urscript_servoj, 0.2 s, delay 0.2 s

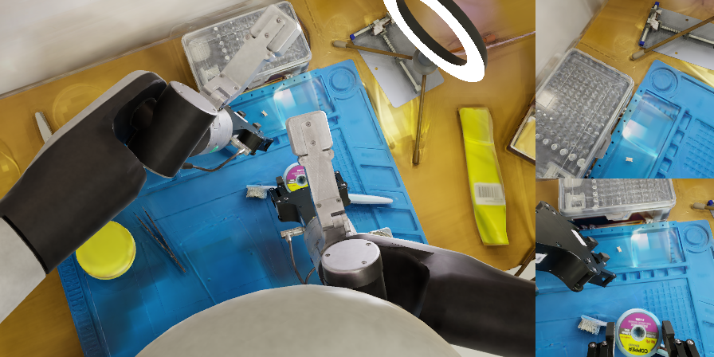R joints -2 36 -46 -126 71 25 -77, 339 -144 56, 64 -7 -76, -11 -99 0, 48. L joints -67 8 93 -71 -77 52 7, 442 -105 40, 20 -37 -90, -87 -49 1, 17. Camera 110 -8 1107, 23 -9 -97, -36 -93 0
servoj([-0.0266, 0.6282, -0.7974, -2.1938, 1.2316, 0.4278, -1.3477]) # right
rq_move(80) # right
servoj([-1.1721, 0.1370, 1.6238, -1.2424, -1.3399, 0.9036, 0.1301]) # left
rq_move(191) # left

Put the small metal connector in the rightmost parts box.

rq_move(106) # right
servoj([-1.2015, -0.0632, 1.6776, -0.9631, -1.3086, 0.9278, 0.0131]) # left
rq_move(189) # left
